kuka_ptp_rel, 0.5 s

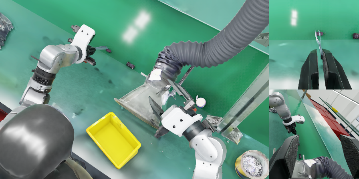R joints -42 -89 20 -7 71 -14 47, 291 -102 344, 37 93 -2, 79 -30 53, 56. L joints -52 31 8 7 -27 83 4, 412 222 102, 70 3 -71, 1 -100 -3, 5. Camera 14 -213 964, 36 24 -90, 55 -83 0

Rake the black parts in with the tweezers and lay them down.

R: GRIP(55.8)
L: PTP_REL {A1 2.24, A2 1.59, A3 0.43, A4 -3.20, A5 -7.36, A6 1.08, A7 5.51}
L: GRIP(0.0)
